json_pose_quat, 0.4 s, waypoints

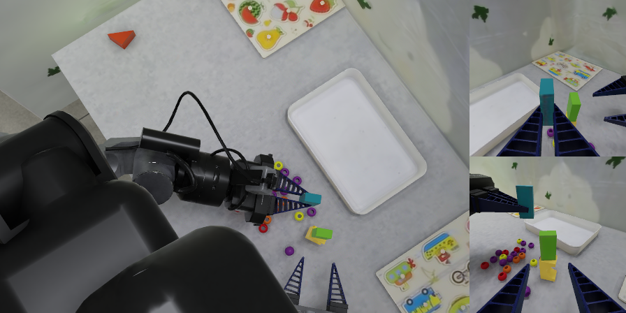R 249 -87 100, 69 70 -18, 71 -71 0, 56. L 294 22 150, 70 -68 -24, -69 -72 1, 15. Camera 133 14 1114, 10 15 -98, 83 -56 0
{"right": {"position": [0.249, -0.087, 0.100], "rotation": [0.247, -0.708, -0.294, -0.593], "gripper": 0.056}, "left": {"position": [0.294, 0.022, 0.150], "rotation": [0.234, 0.730, -0.293, 0.572], "gripper": 0.015}}

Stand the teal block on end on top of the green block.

{"left": {"position": [0.288, -0.045, 0.162], "rotation": [0.249, 0.708, -0.292, 0.592], "gripper": 0.000}}
